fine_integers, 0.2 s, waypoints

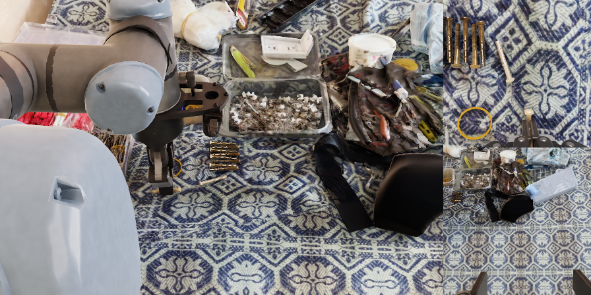R 375 -305 470, 47 1 -88, 1 -100 -1, 88. L 664 100 27, -17 -4 -98, -98 -6 17, 4. Camera 158 -8 769, 62 3 -79, 3 -100 -1
37526,-30520,46965,-30354,-42,-7610,8759,66358,10000,2705,21840,-20452,-1469,418

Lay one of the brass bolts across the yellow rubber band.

37527,-30522,46966,-30354,-41,-7610,8760,66530,9994,3930,21748,-20537,-1516,19
